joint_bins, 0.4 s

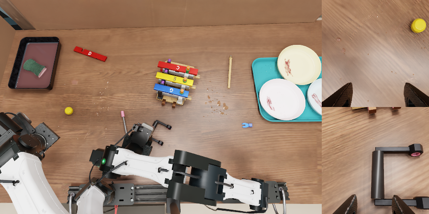R joints 77 136 102 -70 43 111, 205 111 49, 62 -33 -71, -47 -88 -1, 35. L joints 46 63 49 -50 0 0, 181 434 160, 30 30 -90, 72 -70 0, 51. Camera 63 38 795, 33 2 -95, -2 -100 -3

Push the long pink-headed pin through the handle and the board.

128 128 129 128 128 128 93 128 128 128 128 128 128 141
